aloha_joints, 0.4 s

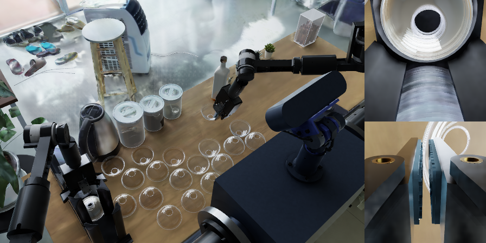R joints -13 41 -89 65 66 -39, 536 -326 83, 35 -3 -94, 93 -10 35, 4. L joints 4 55 -66 94 -87 -28, 507 318 118, 1 3 -100, 6 100 3, 83. Camera -120 393 1114, 53 -42 -74, -62 -79 0
[0.075, 0.966, -1.146, 1.640, -1.514, -0.482, 0.98, -0.234, 0.713, -1.556, 1.136, 1.148, -0.678, 0.05]

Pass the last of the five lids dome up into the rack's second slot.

[0.026, 0.965, -1.150, 1.612, -1.560, -0.490, 1.00, -0.190, 0.710, -1.588, 1.175, 1.169, -0.646, 0.02]
